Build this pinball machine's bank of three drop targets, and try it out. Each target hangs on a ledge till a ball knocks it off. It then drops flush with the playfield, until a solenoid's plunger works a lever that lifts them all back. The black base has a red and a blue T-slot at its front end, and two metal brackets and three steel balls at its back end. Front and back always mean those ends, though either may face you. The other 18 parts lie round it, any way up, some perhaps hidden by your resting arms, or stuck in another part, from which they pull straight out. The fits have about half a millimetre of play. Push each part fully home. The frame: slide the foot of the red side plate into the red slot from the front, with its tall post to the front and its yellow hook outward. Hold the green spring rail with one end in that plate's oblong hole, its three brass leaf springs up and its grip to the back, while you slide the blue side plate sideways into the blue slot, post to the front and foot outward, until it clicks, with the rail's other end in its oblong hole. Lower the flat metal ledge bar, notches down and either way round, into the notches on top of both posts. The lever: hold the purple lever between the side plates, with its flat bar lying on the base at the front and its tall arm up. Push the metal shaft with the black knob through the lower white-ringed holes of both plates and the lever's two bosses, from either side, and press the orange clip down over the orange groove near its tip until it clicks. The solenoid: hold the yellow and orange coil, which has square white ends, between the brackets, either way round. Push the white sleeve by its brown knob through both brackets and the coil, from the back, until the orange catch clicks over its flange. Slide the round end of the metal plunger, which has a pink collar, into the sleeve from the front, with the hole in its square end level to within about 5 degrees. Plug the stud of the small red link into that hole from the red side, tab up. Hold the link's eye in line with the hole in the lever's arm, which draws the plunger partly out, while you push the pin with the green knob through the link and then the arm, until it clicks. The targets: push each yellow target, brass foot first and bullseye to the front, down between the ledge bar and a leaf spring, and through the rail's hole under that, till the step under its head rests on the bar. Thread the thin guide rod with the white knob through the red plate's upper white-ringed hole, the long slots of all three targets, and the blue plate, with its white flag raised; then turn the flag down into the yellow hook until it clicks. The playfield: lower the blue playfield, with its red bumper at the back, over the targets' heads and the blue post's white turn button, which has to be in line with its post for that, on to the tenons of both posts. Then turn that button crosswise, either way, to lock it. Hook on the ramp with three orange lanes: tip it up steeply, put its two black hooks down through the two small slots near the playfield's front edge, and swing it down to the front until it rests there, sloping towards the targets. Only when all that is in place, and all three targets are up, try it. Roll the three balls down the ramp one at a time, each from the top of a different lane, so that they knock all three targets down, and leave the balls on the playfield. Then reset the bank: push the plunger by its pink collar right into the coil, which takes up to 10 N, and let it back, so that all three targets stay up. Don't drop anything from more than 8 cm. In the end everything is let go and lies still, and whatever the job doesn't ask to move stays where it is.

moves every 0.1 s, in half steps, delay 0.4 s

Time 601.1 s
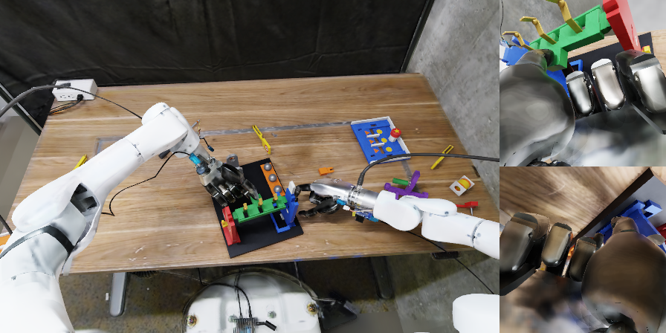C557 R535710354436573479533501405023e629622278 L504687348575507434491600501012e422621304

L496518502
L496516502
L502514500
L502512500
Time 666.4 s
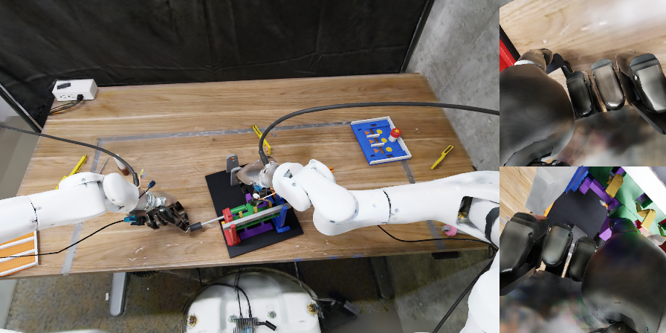C557 R499690352496599491534493406017e606621310 L457710338552569450470570564016e387597276

L511500507
L508500505
L508498505
L508498505
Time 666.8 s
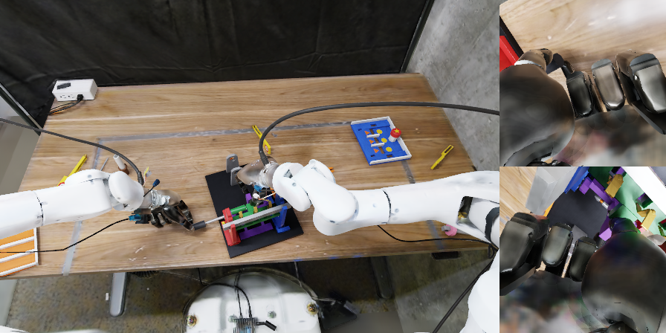C557 R499690352496599491534493406017e606621310 L460710339552569450470570565016e388596279

L508498505
L508500505
L506500505
L504498502
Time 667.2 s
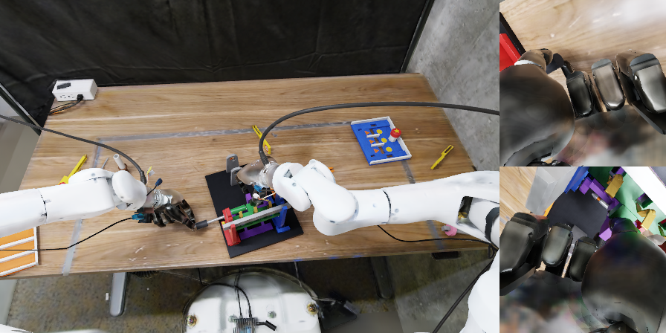C557 R499690352496599491534493406017e606621310 L461710339552569450470570565016e389596280

L502498502
hold
L506498505
L511498507
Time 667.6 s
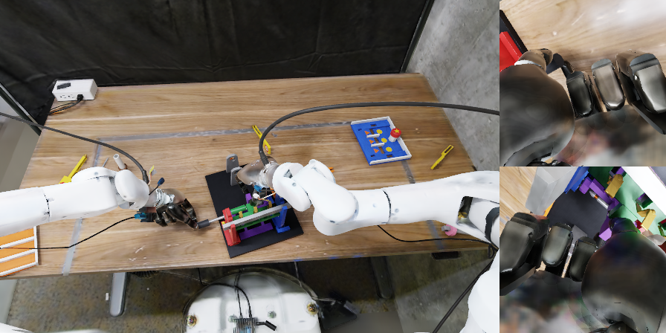C557 R499690352496599491534493406017e606621310 L462710339552569450470570565016e389597281

L513496507
L513498507
L515498507
L513498507
L514498505
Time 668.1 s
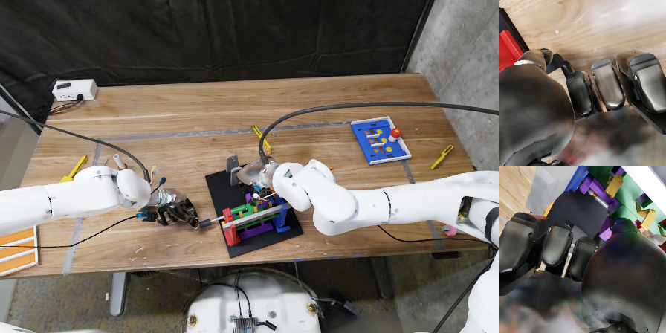C557 R499690352496599491534493406017e606621310 L463710340552569450470570564016e390597282

L516500505
L516500505
L514498505
L514498505
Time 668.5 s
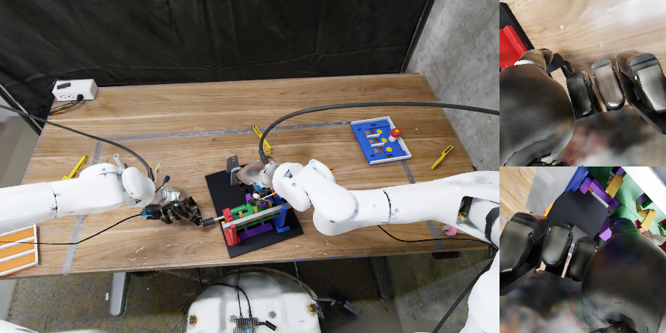C557 R499690352496599491534493406017e606621310 L466710341552569450470570565015e391597284

L514500505
L514500505
L500500500
L500500500
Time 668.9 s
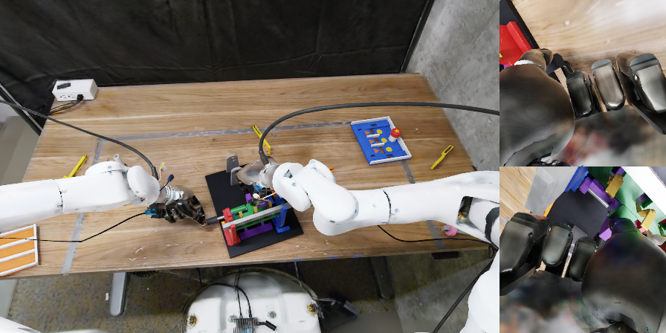C557 R499690352496599491534493406017e606621310 L468710342552569450469570564015e392597285

hold
hold
hold
R500498500500500500514
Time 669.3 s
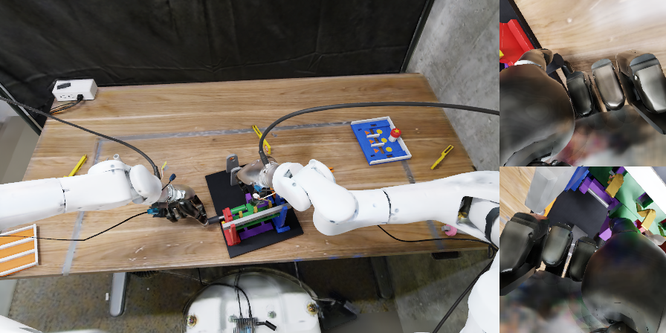C557 R499690352496599491534493406017e606621310 L469710342552569450470570565015e392597286

R500498500500500500507
R500498500500500500512
R500496500500500500508
R500494502 L506500503
R500492502 L510500503
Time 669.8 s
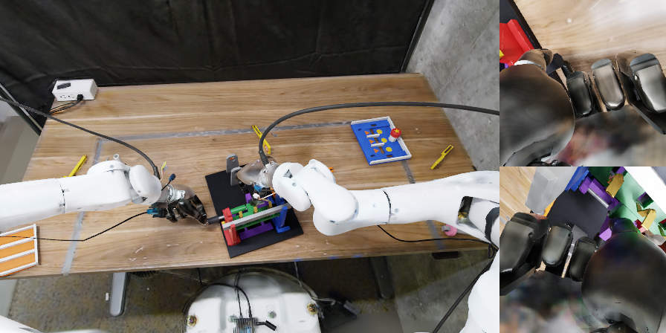C557 R499690352496599491534493406022e606621310 L469710342552569450470570565015e392597286

R500492504 L510500505
R500494504 L509500507
R499494506 L509500509
R499494506 L509500511
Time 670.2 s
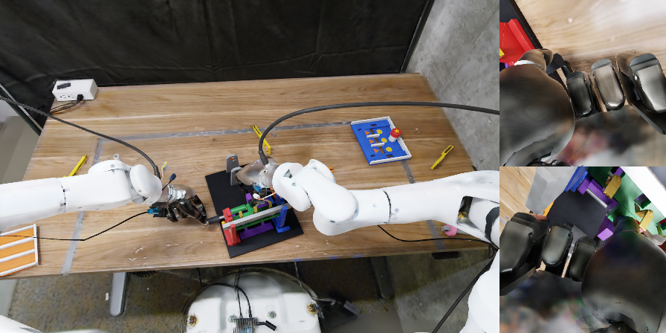C557 R499690351496599490534492406027e606621310 L469710343552569450470570564015e393597287

R500494504 L507500511
R500500500 L500500500
L500500500500500500490
hold
